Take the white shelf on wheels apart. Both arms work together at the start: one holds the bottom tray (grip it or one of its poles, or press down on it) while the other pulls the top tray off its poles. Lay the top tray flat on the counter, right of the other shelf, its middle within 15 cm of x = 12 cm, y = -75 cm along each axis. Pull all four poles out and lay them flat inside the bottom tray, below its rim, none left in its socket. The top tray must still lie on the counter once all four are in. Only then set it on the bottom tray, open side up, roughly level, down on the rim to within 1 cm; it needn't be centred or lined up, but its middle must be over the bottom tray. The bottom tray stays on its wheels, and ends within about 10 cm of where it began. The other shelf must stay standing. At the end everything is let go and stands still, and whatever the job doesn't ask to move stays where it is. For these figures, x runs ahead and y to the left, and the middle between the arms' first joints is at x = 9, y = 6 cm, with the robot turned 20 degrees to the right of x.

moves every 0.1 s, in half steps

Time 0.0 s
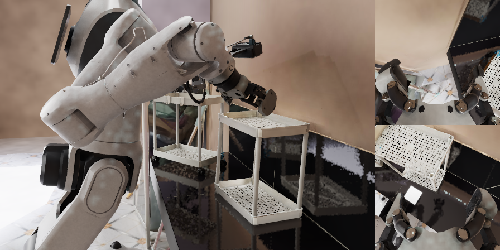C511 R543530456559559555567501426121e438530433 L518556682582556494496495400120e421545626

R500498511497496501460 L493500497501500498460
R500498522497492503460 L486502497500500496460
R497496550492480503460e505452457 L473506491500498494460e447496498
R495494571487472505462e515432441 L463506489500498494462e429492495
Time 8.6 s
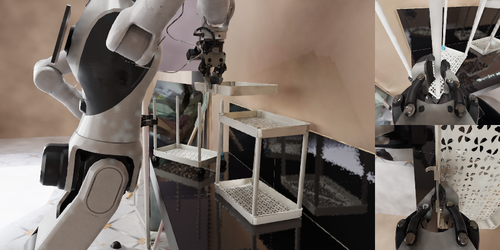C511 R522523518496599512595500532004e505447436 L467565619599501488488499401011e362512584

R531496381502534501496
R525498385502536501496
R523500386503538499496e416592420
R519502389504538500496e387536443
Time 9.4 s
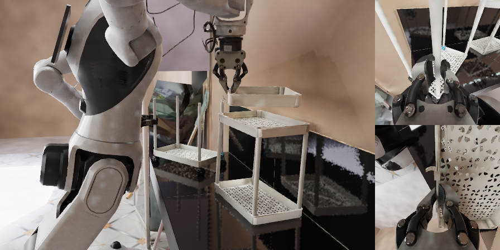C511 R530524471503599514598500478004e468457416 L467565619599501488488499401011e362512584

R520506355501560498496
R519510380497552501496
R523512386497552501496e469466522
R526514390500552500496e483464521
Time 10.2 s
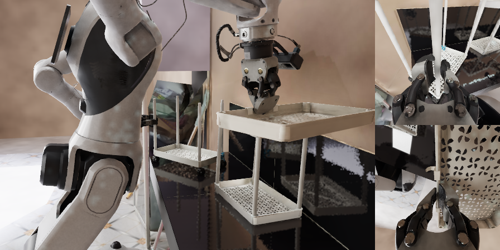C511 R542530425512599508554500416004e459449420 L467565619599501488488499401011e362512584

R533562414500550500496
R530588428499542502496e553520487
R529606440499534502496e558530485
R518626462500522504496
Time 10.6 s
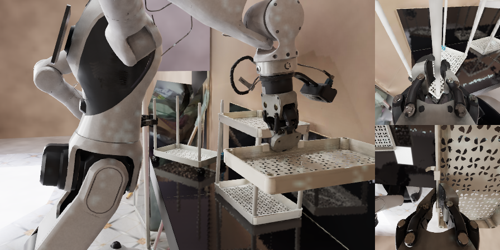C511 R549548411514599504528500404004e468455416 L467565619599501488488499401011e362512584

R514636477498514504496
R510642491499508502496
R510640497
R508640497500502504496
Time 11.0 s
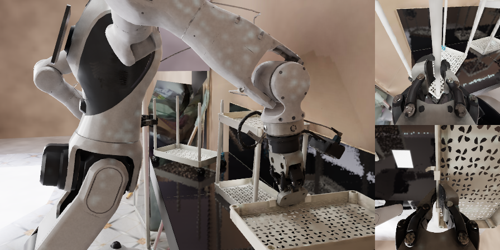C511 R553577410514599503523500403004e480468414 L467565619599501488488499401011e362512584

R508640497500504504496
R505624498
R503606497
R502574494
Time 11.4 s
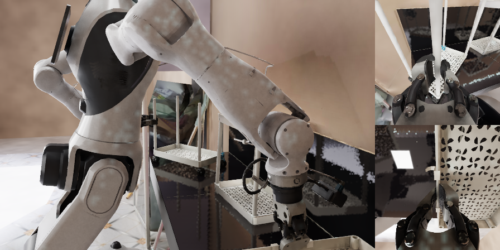C511 R555600410513599504521501402004e489483414 L467565619599501488488499401011e362512584

R499552497
R500534496
R497528497
R495516496
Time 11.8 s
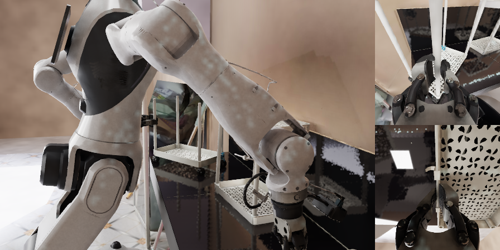C511 R555607410513599504521501402004e491489415 L467565619599501488488499401011e362512584

R495506496
R497500497
R497500497
R497500497
R497500497
R497500497
R497500497
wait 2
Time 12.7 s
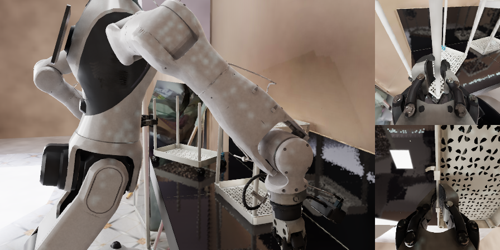C511 R554607409513599503521501402004e491489415 L467565619599501488488499401011e362512584

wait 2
R500500500498502499534 L507500494
R500500500498502499534 L514500486
R499502502500500500525 L522500479
R500502500502500501507 L525500476
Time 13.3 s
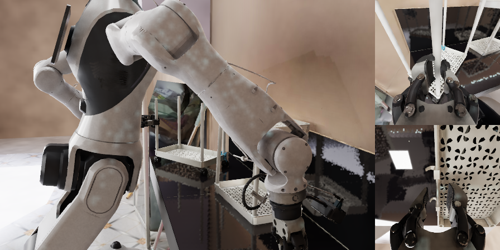C511 R554607409513599502521500402037e491489415 L469565616599501489489499401011e362513583

L524500478
L521500480
R500502506 L513500488
R500502506 L507500494
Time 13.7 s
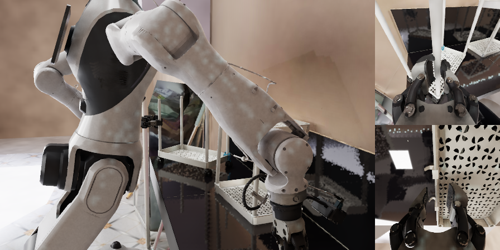C511 R554607409513599503521500402037e491489415 L473565614599501489489499401011e363514581

hold
hold
hold
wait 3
R500486500
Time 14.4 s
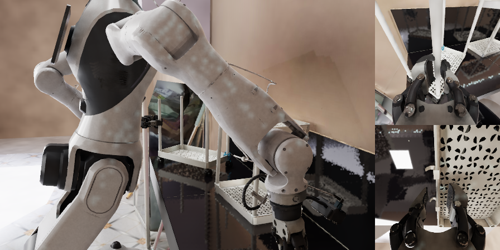C511 R554607409513599503521500402037e491488415 L473565614599501489489499401011e363514581

R500474500
R502442496499498497500
R501416498
R502386501501494492500
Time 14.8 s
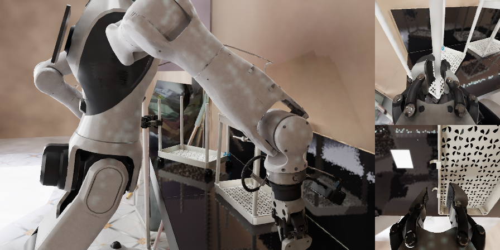C511 R554594410514599504522501403037e487479414 L473565614599501489489499401011e363514581

R500370506503490488500
R498362506503488488500
R496362509503486488500e449398518
R496364516501484487500e449402525
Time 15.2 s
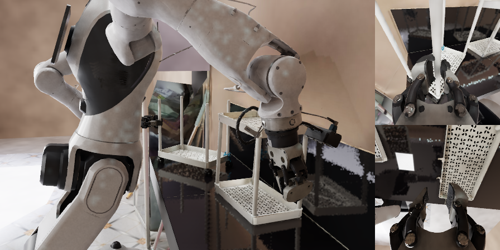C511 R554566413522597509532502405037e476460415 L473565614599501489489499401011e363514581

R492368520500482489500
R493378545502480490500
R497386561503476488500
R494408588504470491500
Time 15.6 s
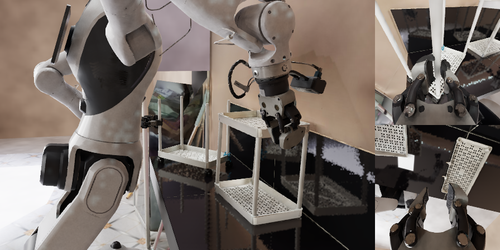C511 R552543424526595515547501412037e466448420 L473565614599501489489499401011e363514581

R494422599501470492500
R492444614502468496500
R495458619502466496500
R492472624501466498500
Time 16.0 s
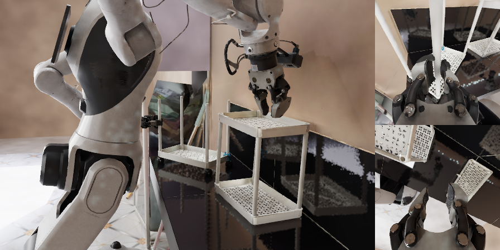C511 R551532447525594522566500425037e463445422 L473565614599501489489499401011e363514581

R487480627501468498500e520492504
R481486631501468498500e527496502
R477488629503468499500
R473490629503470499500
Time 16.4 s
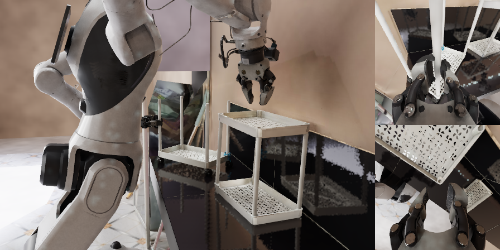C511 R548528474521594528581500441037e469445422 L473565614599501489489499401011e363514581

R471492629503472499500
R462494629502472501500
R458496630504472502500
R453500630504474500500
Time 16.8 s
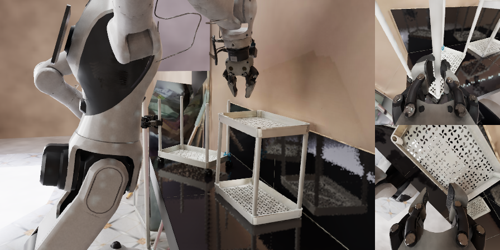C511 R542526497516593533590501455037e479448422 L473565614599501489489499401011e363514581

R450504627504476500500
R446506627504476502500e584482547
R447506625502476501500e584464569
R446506627502476501500
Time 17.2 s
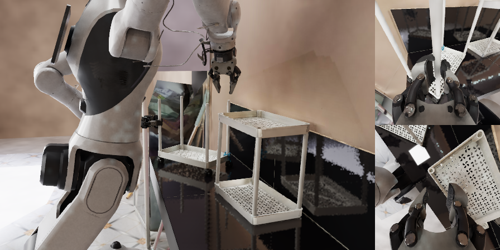C511 R531526527510591540596501472037e497442434 L473565614599501489489499401011e363514581

R447508623502476501500
R450508622503476499500
R451506625503476499500
R450504627503476499500e556486616
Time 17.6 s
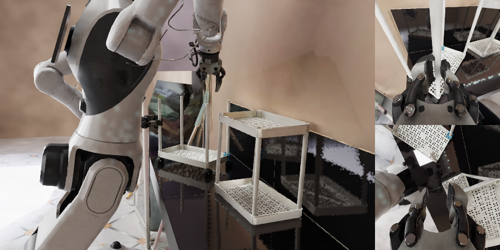C511 R521526553504590543599501488037e508433456 L473565614599501489489499401011e363514581

R451504625503478499500e550498616
R448504628504478500500
R450504629504478500500
R449516626503478499500
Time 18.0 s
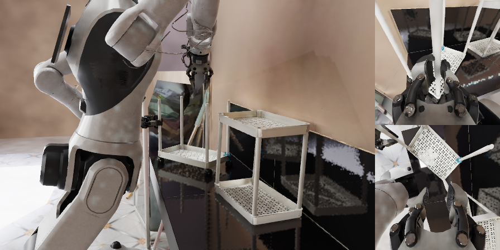C511 R512526579498589546600500503037e516434480 L473565614599501489489499401011e363514581

R447526623504478500500
R451558605504484502500e522546615
R455584590503488499500e521560608
R457614558500492500500
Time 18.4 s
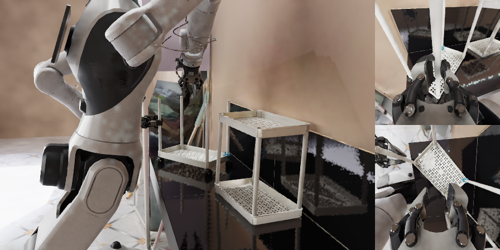C511 R503539599494587548599499513037e519442503 L473565614599501489489499401011e363514581

R463630537
R474642517497502501500
R474644511
R473644508499502502500e519614553
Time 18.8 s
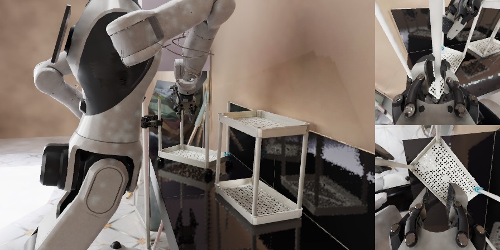C511 R498566604495587549599498512037e521458518 L473565614599501489489499401011e363514581

R473642508499504502500e514624545
R471624508
R474604506
R485570505
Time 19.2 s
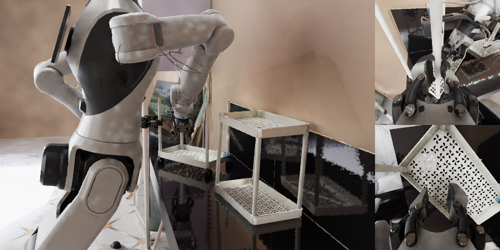C511 R494589606495587548599500510037e522477525 L473565614599501489489499401011e363514581

R488546502
R494520504
R497508503
hold
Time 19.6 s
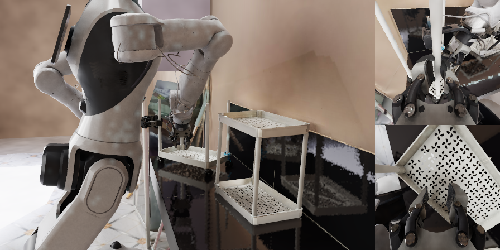C511 R494593606495588548599500510037e521481527 L473565614599501489489499401011e363514581

hold
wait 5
R500510500
R501520498
R499536497
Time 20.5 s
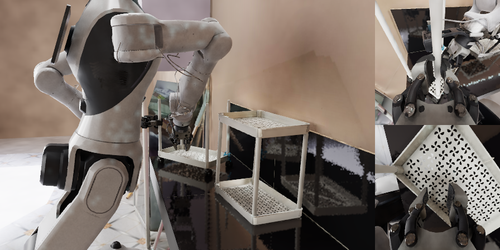C511 R494596607495587549599500511037e520483527 L473565614599501489489499401011e363514581

R501546498
R499538497
R498526499
R498514499
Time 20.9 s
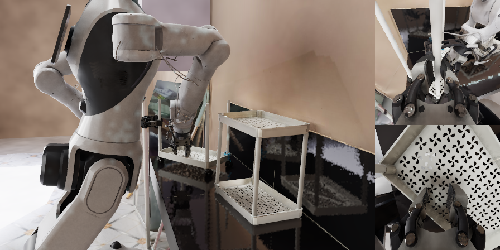C511 R494602606495587548599500511037e519488529 L473565614599501489489499401011e363514581

R499508497
R499504497
R500506496
R499508493
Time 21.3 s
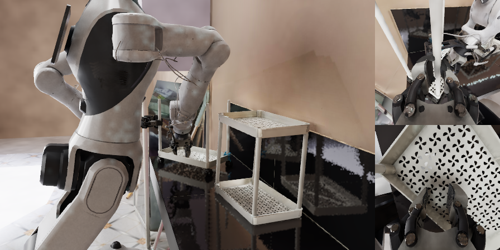C511 R494603607495587549599499511038e519488529 L473565614599501489489499401011e363514581

R497508490
R497508490
R498508488
R498508488
R497508490
R497508490
R498508488
R498508488
R497508490
R497508490
R498508488
R498508488
R497508490
R497508490
R499508493 L504494500
R500508496 L506490502
